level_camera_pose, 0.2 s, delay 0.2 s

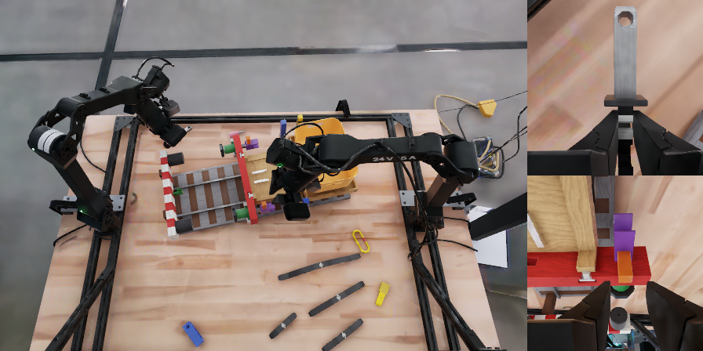R 13 853 340, -51 85 -12, 21 -1 -98, 23. L -302 955 580, 26 97 -4, 72 -22 -65, 9. Camera 1017, -1 90 43, 100 1 0
R503713335449585488521499402023 L425739395526597496572478435009

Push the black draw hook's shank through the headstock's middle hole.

R503713335449585488520499402024 L441718385522598503552491415000
